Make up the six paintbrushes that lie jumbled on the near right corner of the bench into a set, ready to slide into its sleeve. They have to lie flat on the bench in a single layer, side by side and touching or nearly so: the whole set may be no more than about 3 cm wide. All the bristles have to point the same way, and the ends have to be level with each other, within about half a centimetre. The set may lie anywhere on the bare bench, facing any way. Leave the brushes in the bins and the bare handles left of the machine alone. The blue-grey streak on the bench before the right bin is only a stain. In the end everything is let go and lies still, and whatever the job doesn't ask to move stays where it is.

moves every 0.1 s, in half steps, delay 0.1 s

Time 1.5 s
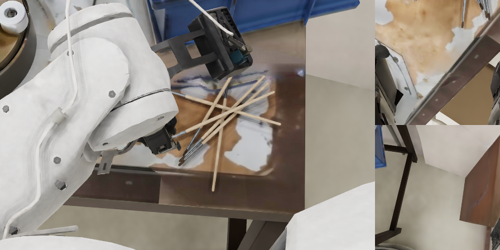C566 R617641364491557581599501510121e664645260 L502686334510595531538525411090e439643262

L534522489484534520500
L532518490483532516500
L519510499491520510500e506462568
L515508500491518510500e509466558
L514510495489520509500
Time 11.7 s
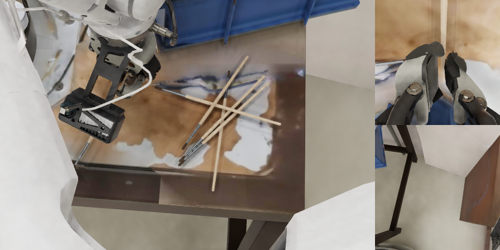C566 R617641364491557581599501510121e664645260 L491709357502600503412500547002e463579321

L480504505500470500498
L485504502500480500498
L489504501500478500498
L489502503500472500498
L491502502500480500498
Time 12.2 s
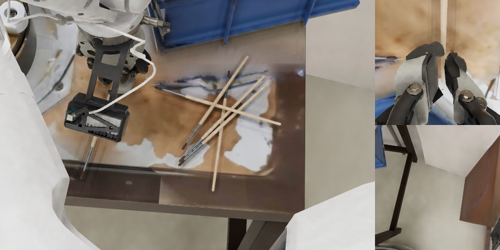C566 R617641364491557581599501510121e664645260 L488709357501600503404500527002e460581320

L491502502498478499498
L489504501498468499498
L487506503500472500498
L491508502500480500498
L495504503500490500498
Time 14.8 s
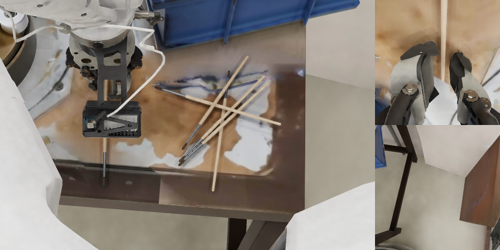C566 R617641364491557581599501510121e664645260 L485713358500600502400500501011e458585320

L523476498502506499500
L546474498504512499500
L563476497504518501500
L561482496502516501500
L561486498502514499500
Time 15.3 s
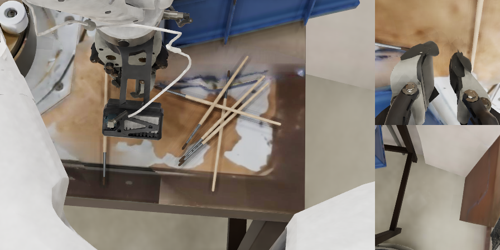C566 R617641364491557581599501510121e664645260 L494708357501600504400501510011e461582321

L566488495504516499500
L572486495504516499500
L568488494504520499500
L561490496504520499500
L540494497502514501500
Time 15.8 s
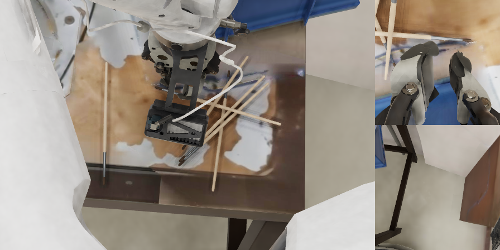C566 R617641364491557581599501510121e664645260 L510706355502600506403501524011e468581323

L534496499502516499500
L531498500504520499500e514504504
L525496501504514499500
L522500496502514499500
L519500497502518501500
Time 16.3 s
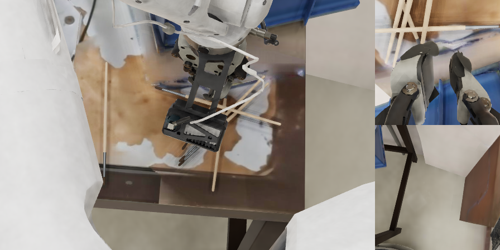C566 R617641364491557581599501510121e664645260 L519705355505600509407501537011e473581325

L513500497502514501500
L508500500502514501500
L508500500504518499500
L506500500502514499500
L504500499502514499500
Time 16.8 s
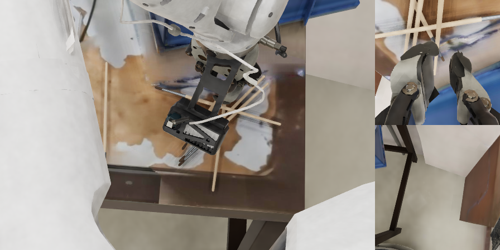C566 R617641364491557581599501510121e664645260 L523705355507599510413501550011e475581325

L506502500504520499500
L504500499502514501500
L502502499502508501500
L506504502502510501500
L502504501502508501500
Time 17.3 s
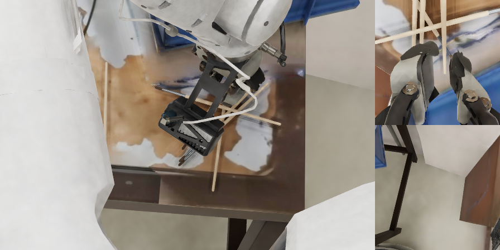C566 R617641364491557581599501510121e664645260 L525706355509599511420501560011e476580325

hold
L496502501
L496500499
L496500499
hold
hold
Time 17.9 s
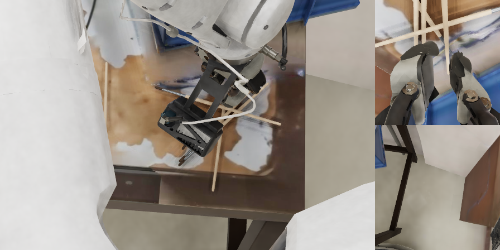C566 R617641364491557581599501510121e664645260 L525706354509599511421500562011e477580326

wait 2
L498504501495498503500
L498506499492496506500
L501510498482494512500
L501510496472492517500
L505508504477492515500
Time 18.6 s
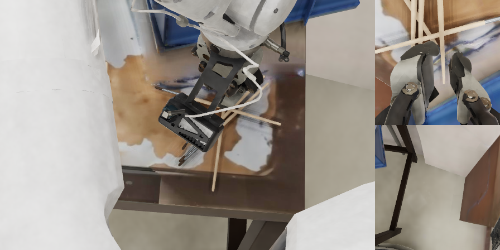C566 R617641364491557581599501510121e664645260 L523707354502600501419501559011e481582326

L507510504485494510500
L504508499493498504500
L506504500
L504502499
L504502499
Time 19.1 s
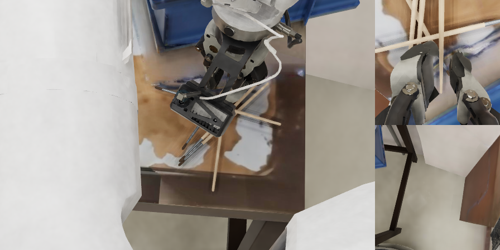C566 R617641364491557581599501510121e664645260 L523708354495600492417501556011e487585327

L503500497
L503500497
hold
hold
hold
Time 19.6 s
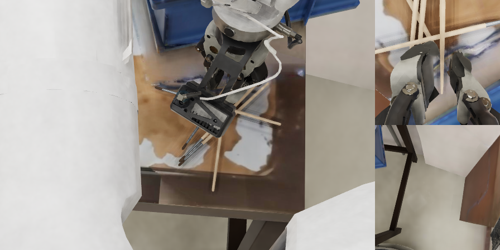C566 R617641364491557581599501510121e664645260 L524708354496600492417501556011e487585327

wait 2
L502506501
L502510501
L501512498
L500512500
L498512499
L498510499
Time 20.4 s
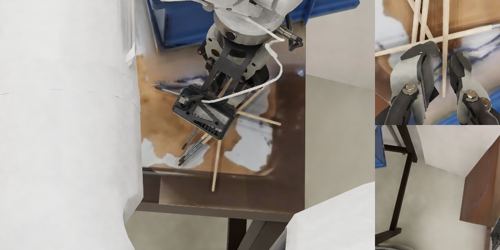C566 R617641364491557581599501510121e664645260 L524711354496600492417501556011e488587327

L496506499
L496504501
L496502501
L496502501
hold
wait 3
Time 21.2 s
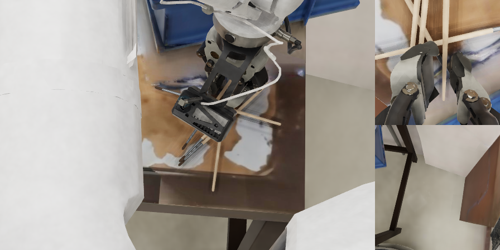C566 R617641364491557581599501510121e664645260 L524712354496600492417501556011e488588328

L500500500498500499488
L500500500498500499488
hold
hold
L490490497500496500500
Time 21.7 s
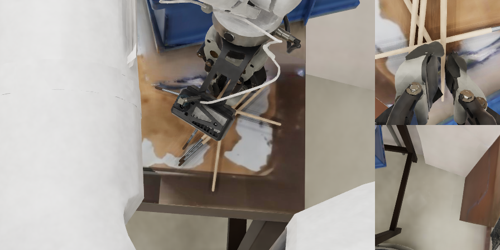C566 R617641364491557581599501510121e664645260 L524712354496600491417502556003e487588327

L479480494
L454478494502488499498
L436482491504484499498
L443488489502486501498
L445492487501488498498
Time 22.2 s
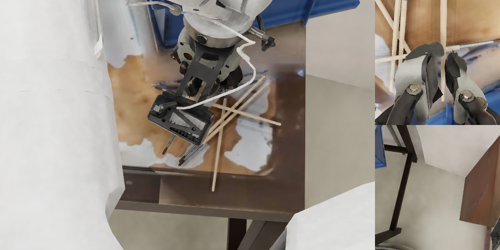C566 R617641364491557581599501510121e664645260 L515708352497600493413501549003e479583326

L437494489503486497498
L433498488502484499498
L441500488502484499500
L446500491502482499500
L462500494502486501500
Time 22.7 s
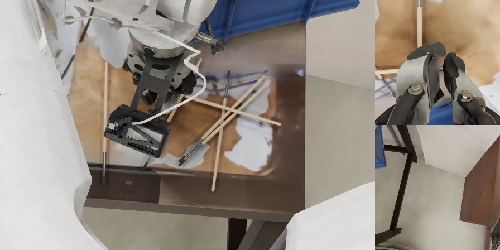C566 R617641364491557581599501510121e664645260 L500708349499600495408501538000e468580323

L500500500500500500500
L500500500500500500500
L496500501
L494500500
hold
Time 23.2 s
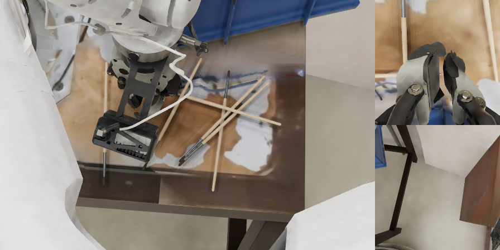C566 R617641364491557581599501510121e664645260 L497709348499600495406500535000e465580322

hold
L506486500501500498514
L515476500501500498511
L527478499505504497508
L534486499507506496500
L524494496503506497500
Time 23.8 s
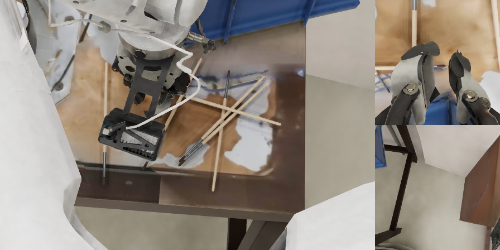C566 R617641364491557581599501510121e664645260 L500706348500600497407501536010e465578322

L521498500505506497500
L520500501507508498500
L518500497502506499500
L513502497502504499500
L515502500505506497500
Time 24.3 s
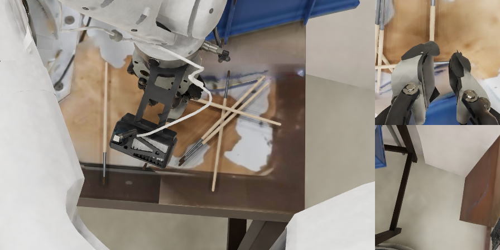C566 R617641364491557581599501510121e664645260 L504705347501600501408501540010e466578322

L511502497505506497500
L511504497505506497500
L511506499505506497500
L509508498505506497500
L507508498504504499500
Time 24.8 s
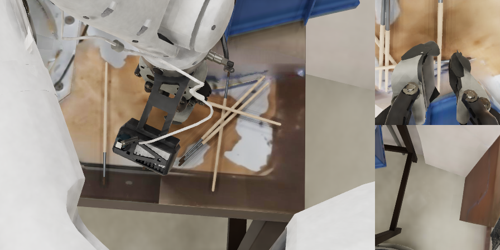C566 R617641364491557581599501510121e664645260 L507706348504600506411501545010e466578322

L503506497
L503502497
hold
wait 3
L502508501499502498500
L502514501
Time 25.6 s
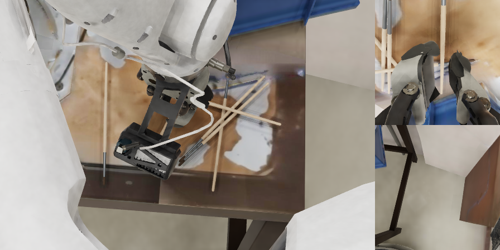C566 R617641364491557581599501510121e664645260 L507708347504600507411501546010e466579322

L500516500
L500512500
L502510501
L501512502
L502510501
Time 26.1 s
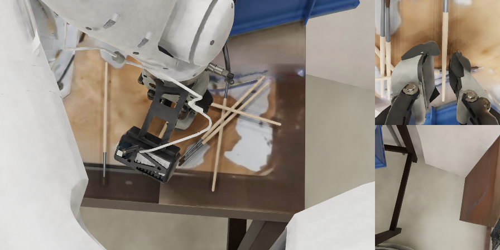C566 R617641364491557581599501510121e664645260 L508711347505600506411501546010e467581323

L500508500
L499506502
L499504502
hold
hold
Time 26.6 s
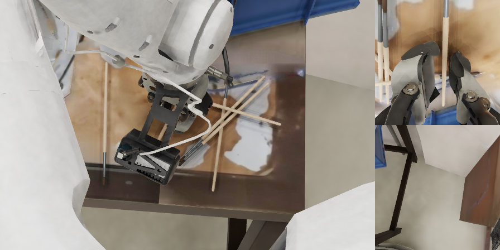C566 R617641364491557581599501510121e664645260 L508712347505600506411501546010e467583323

hold
L502500501500500500489
L500500500500500500489
hold
hold
hold
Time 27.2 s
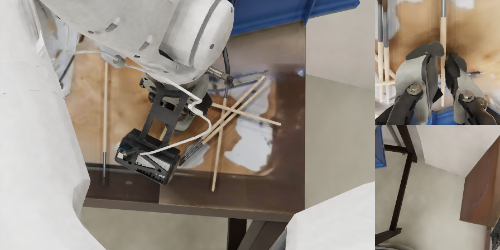C566 R617641364491557581599501510121e664645260 L508712347505600506412501547003e467582323

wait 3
L492488498
L486478496500496500498
L464476494499488502498
L445480489498482501498
L459490491498488501498
L467496493499488502498
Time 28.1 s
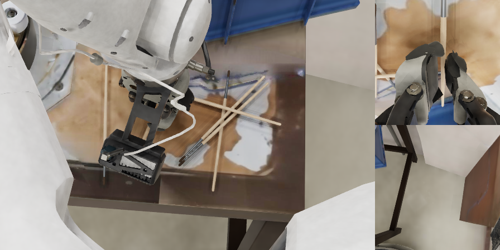C566 R617641364491557581599501510121e664645260 L501708346504600506408501540003e461579320

L465498492498484501498
L471500494498488501498
L476502496500488500498
L476502496498484499498
L480502497498488501498
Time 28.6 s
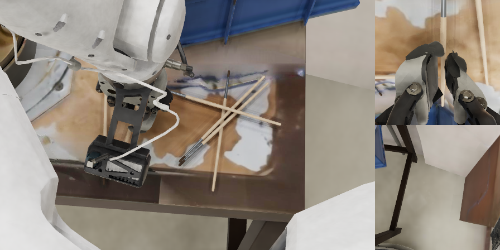C566 R617641364491557581599501510121e664645260 L494708344503600505404502529003e456579318

L484504500498488501498
L484506498498484501498
L488504499499488502498
L492502500500488500498
L492502500498484499498
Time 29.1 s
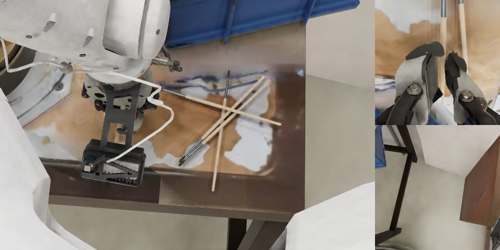C566 R617641364491557581599501510121e664645260 L490709344502600504402501518003e454580317

L494504500498488499498
L495504503498488499498
L493504502498484499498
L491508502498484499498
L494510500498488499498
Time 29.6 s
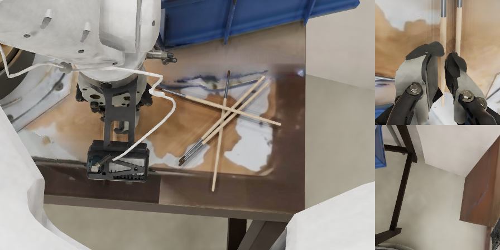C566 R617641364491557581599501510121e664645260 L488710344502600503400502506003e452581316

L498506499
hold
hold
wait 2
L498504501500500500509
L498510501
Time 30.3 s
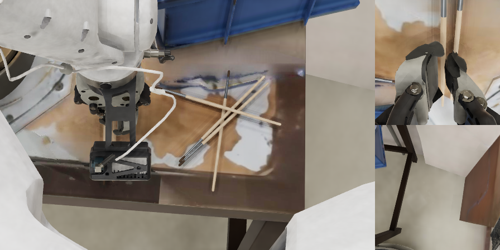C566 R617641364491557581599501510121e664645260 L488711344502600502400502502003e452583316

L498512499
L498510499
L500508500
L502504501
hold
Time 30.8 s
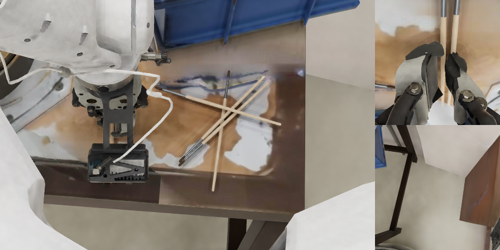C566 R617641364491557581599501510121e664645260 L487713344502600502400502501003e452584316

hold
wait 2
L500500500502502501514
L500500500502502501508
L501498498
L498496499
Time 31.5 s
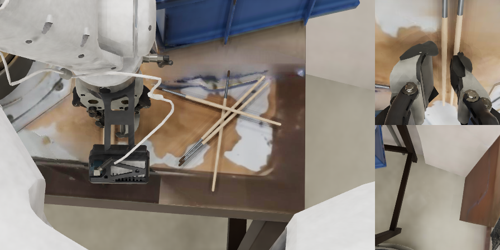C566 R617641364491557581599501510121e664645260 L488713344502600503400502502012e452584316

L504490501499504502500
L508484502499510502500
L527482507500524500500
L539482509500536500500
L545484510502540501500
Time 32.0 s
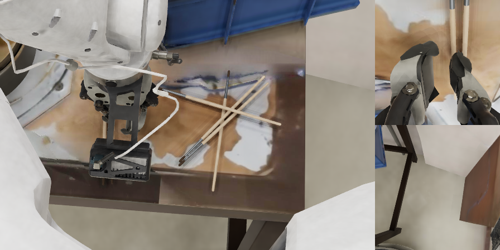C566 R617641364491557581599501510121e664645260 L491710345502600502401501514011e455582318

L542488512502540501500
L526494505500560500500
L505498504500580500500
L493500502501586502500
L493500502501586502500
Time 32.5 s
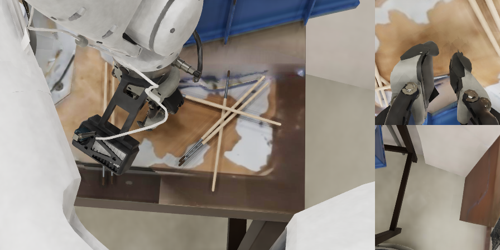C566 R617641364491557581599501510121e664645260 L499709346503600501424502565011e465577322

L521496506502564501500
L545492510502544499500
L562494515503540497500
L558496516503538497500e574486510
L537498508501524496500e567484506
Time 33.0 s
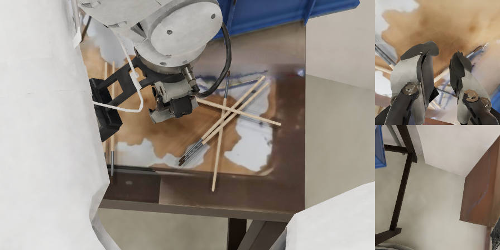C566 R617641364491557581599501510121e664645260 L508708348504600500465501594011e475575324

L523498508502526501500
L522500510502532499500
L521500506501524498500
L517500505501524498500e559488497
L518502503501532498500e571488497
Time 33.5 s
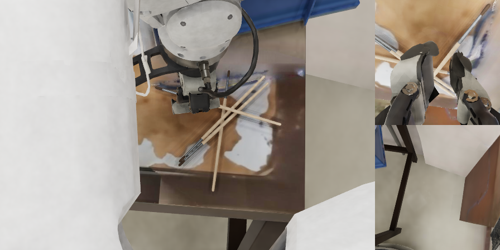C566 R617641364491557581599501510121e664645260 L515708349507600500488501599011e487573325

L507498506502524501500
L505500505501524498500
L509500505501532498500e572494489
L505500504501522498500e580494487
L498500506501526502500
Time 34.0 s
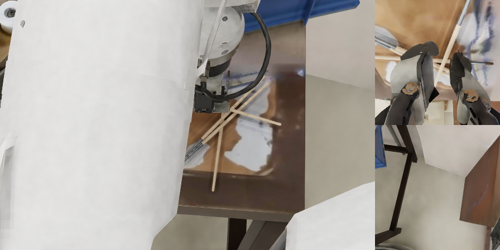C566 R617641364491557581599501510121e664645260 L519708350510600498513501599011e502571323

L500500506500534500500
L505502505500534500500e609522466
L496504507501526502500
L493506502501512502500
L493504502
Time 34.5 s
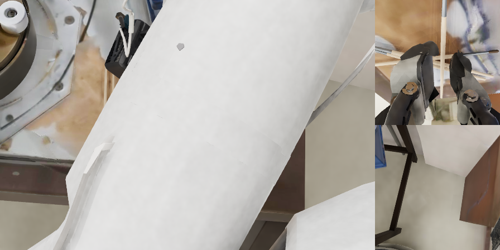C566 R617641364491557581599501510121e664645260 L521709350510599496536501593011e523575317

L496500501
hold
hold
L498506499
L498510499
L498514499
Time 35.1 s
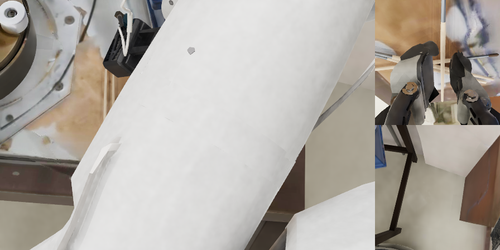C566 R617641364491557581599501510121e664645260 L521709351509599496537501593011e525576316

L500508500
L500508500
L499510502
L498510499
L498506501
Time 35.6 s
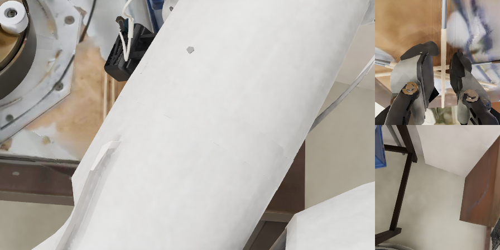C566 R617641364491557581599501510121e664645260 L521712350509599496537501593011e524578317

hold
hold
hold
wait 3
L500500500499500502488
L500500500499500502488
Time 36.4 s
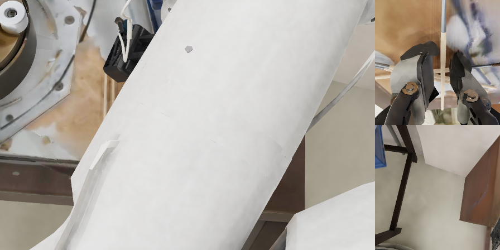C566 R617641364491557581599501510121e664645260 L520712351509600496536501593008e524578317

hold
hold
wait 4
L497492497502496501497
L493484496501490502497
L477480494501476504497e474468505
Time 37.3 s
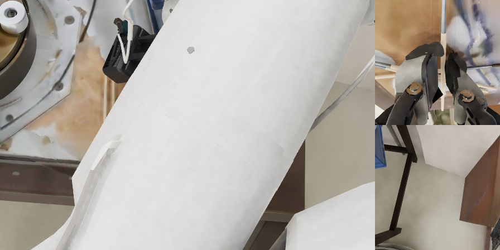C566 R617641364491557581599501510121e664645260 L520712350508600496534501594003e524577317

L465480490502466507497e460464510
L461484485500460506497
L463488484500462506497
L477494492499440504497
L494496498500420500497e430482522
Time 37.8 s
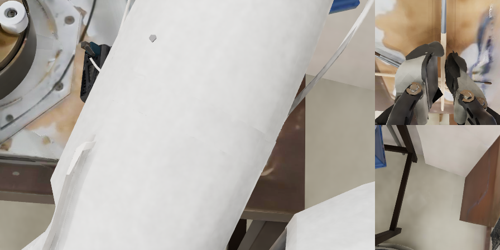C566 R617641364491557581599501510121e664645260 L511708348502600499500501600003e518571319

L504498499501414498497e416484525
L509496498499412496497
L484498489499436498497
L457498484500456500497
L443498480500460500497e446490506
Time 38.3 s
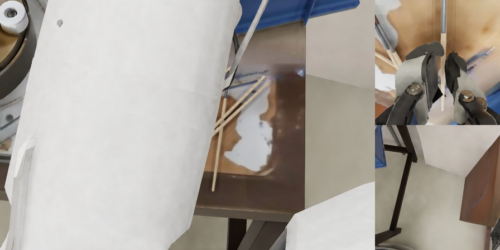C566 R617641364491557581599501510121e664645260 L507708347503600501437501578003e504569322

L447498483500462500497e445492506
L470500490500476500497
L477500494500474500497
L473502493500466500497
L479502492500476500497
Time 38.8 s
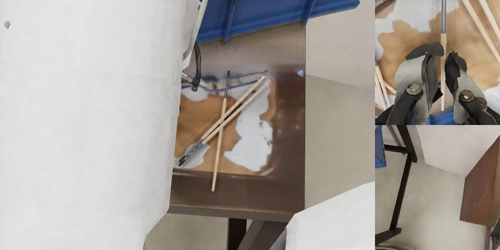C566 R617641364491557581599501510121e664645260 L497708344502600501417501556003e495568323

L483502493500476500497
L483504493500468500497
L488504492501478498497
L493504494499476498497
L491502495498466499497
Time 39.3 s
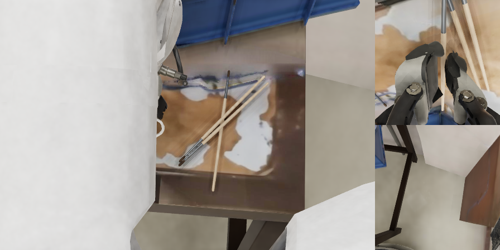C566 R617641364491557581599501510121e664645260 L493709342502600502407501536003e489568323

L494502498500476500497
L497502497500476500497
L495504496500466500497
L495508496501470498497
L495508496501478498497e471510500
